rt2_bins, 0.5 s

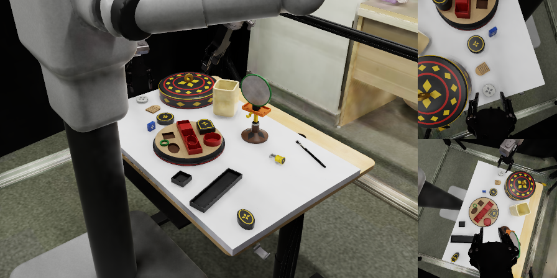R 345 -37 285, -12 39 -91, 95 31 1, 43. L 330 354 59, -10 -32 -94, -96 29 1, 61. Camera -359 -932 783, 51 66 -55, 79 -61 0

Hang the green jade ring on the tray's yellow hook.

0 91 150 109 122 126 133 97 128 128 128 128 128 128 30
